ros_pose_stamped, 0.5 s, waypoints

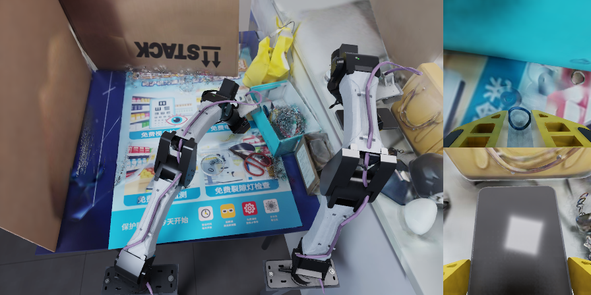R 353 -423 273, 1 -71 -70, -100 -4 3, 76. L 522 -111 35, 21 -57 -79, -90 -42 6, 17. Camera -114 12 837, 56 -3 -83, -4 -100 1
right_pose: {position: {x: 0.3525, y: -0.4233, z: 0.2729}, orientation: {x: 0.668, y: -0.635, z: 0.269, w: 0.279}}
right_gripper: {position: 0.0755}
left_pose: {position: {x: 0.5220, y: -0.1111, z: 0.0351}, orientation: {x: 0.804, y: -0.500, z: 0.254, w: 0.196}}
left_gripper: {position: 0.0172}

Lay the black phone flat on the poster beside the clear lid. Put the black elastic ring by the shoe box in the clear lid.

right_pose: {position: {x: 0.3592, y: -0.4227, z: 0.2726}, orientation: {x: 0.661, y: -0.638, z: 0.276, w: 0.283}}
right_gripper: {position: 0.0342}
left_pose: {position: {x: 0.5276, y: -0.1102, z: 0.0701}, orientation: {x: 0.793, y: -0.502, z: 0.286, w: 0.193}}
left_gripper: {position: 0.0000}
